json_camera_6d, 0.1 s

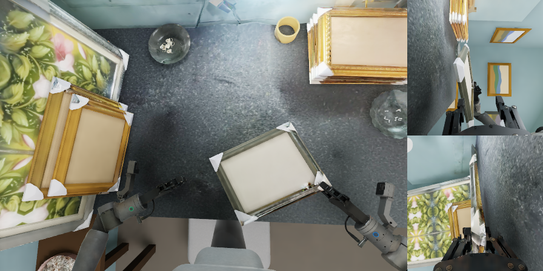R 365 154 682, -69 -66 30, 18 25 95, 20. L -74 144 715, 88 -47 -1, -13 -23 -96, 49. Camera 880, -11 -13 -99
{"right": {"position": [0.365, 0.154, 0.682], "rotation": [0.705, -0.706, 0.058, 0.176, 0.253, 0.951], "gripper": 0.020}, "left": {"position": [-0.074, 0.144, 0.715], "rotation": [-0.450, -0.853, 0.263, -0.128, -0.230, -0.965], "gripper": 0.049}}

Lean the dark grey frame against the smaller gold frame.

{"right": {"position": [0.356, 0.138, 0.675], "rotation": [0.660, -0.748, 0.061, 0.173, 0.230, 0.958], "gripper": 0.000}, "left": {"position": [-0.063, 0.140, 0.723], "rotation": [-0.414, -0.870, 0.269, -0.144, -0.229, -0.963], "gripper": 0.050}}
